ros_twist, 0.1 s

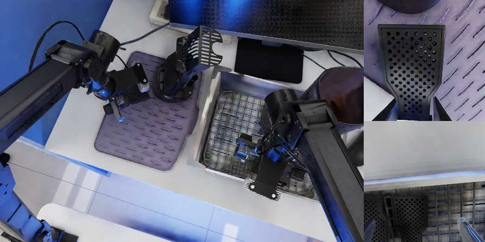R 319 -153 78, -19 1 -98, 8 100 0, 87. L 384 247 58, 10 -13 -99, -77 -64 0, 36. Camera 165 -1 771, 28 9 -96, 29 -96 -1

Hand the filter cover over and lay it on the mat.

right_twist: {linear: {x: -0.003, y: 0.005, z: 0.003}, angular: {x: 0.00, y: 0.00, z: 0.00}}
right_gripper: {position: 0.088}
left_twist: {linear: {x: 0.000, y: 0.000, z: 0.000}, angular: {x: 0.00, y: 0.00, z: 0.00}}
left_gripper: {position: 0.019}
